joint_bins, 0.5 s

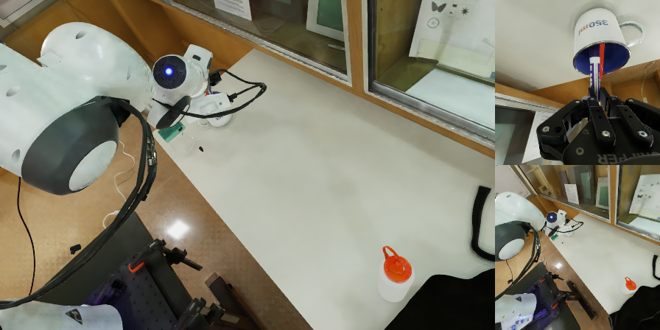R joints -15 59 45 -112 3 190 -62, 633 380 148, 36 62 -70, -86 51 1, 14. Camera 386 -393 700, 17 60 -78, 70 -63 -33

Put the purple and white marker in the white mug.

130 138 126 133 126 131 124 0
